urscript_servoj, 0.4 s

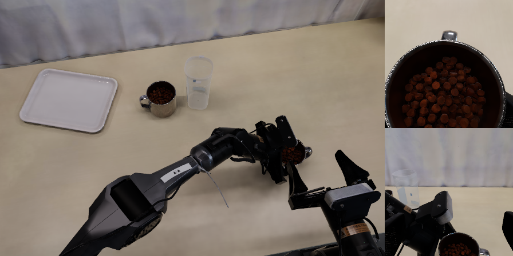R joints 3 0 -1 0 12 0, 186 -285 226, 99 6 -13, 6 -100 0, 100. L joints -59 148 -122 -43 34 58, 268 -292 62, 3 -74 -67, -100 -5 2, 79. Camera -2 -4 819, 45 -7 -89, -15 -99 0
servoj([0.0543, 0.0066, -0.0096, 0.0076, 0.2032, 0.0071]) # right
rq_move(0) # right
servoj([-1.0213, 2.5819, -2.1347, -0.7446, 0.5866, 1.0074]) # left
rq_move(52) # left

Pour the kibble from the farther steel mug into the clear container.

servoj([-0.9663, 2.4900, -2.1752, -0.7589, 0.6603, 0.8614]) # left
rq_move(102) # left
